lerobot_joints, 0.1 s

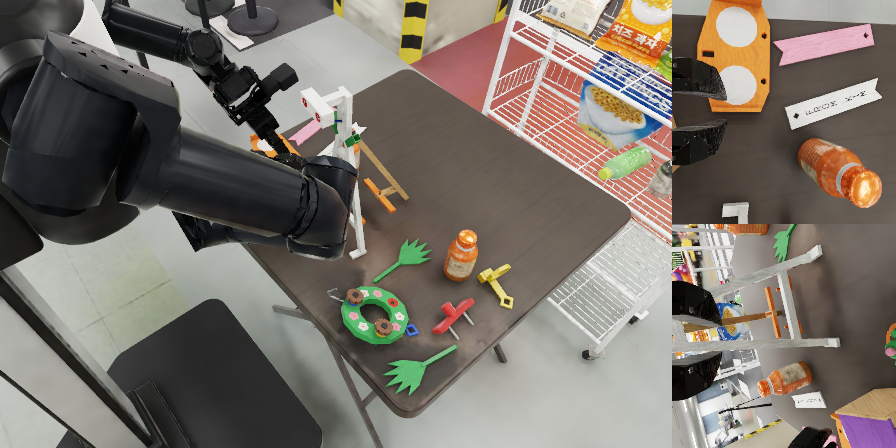R joints -53 -21 124 -100 113 51 92, 399 -19 45, 88 -1 -48, 14 96 24, 28. L joints -38 41 -67 -85 99 35 46, 456 183 -89, 34 -5 -94, -8 -100 2, 26. Camera -38 -644 820, 39 49 -78, 78 -63 0
{"right_j1.pos": -53.3, "right_j2.pos": -20.5, "right_j3.pos": 124.3, "right_j4.pos": -100.3, "right_j5.pos": 113.4, "right_j6.pos": 51.2, "right_j7.pos": 92.4, "right_grip.pos": 30, "left_j1.pos": -38.4, "left_j2.pos": 41.5, "left_j3.pos": -67.4, "left_j4.pos": -85.3, "left_j5.pos": 99.0, "left_j6.pos": 35.0, "left_j7.pos": 46.0, "left_grip.pos": 28}

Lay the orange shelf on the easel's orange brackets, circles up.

{"right_j1.pos": -51.8, "right_j2.pos": -21.6, "right_j3.pos": 122.1, "right_j4.pos": -100.7, "right_j5.pos": 114.1, "right_j6.pos": 49.1, "right_j7.pos": 91.6, "right_grip.pos": 30, "left_j1.pos": -38.6, "left_j2.pos": 40.7, "left_j3.pos": -67.8, "left_j4.pos": -84.4, "left_j5.pos": 98.5, "left_j6.pos": 34.8, "left_j7.pos": 46.8, "left_grip.pos": 29}
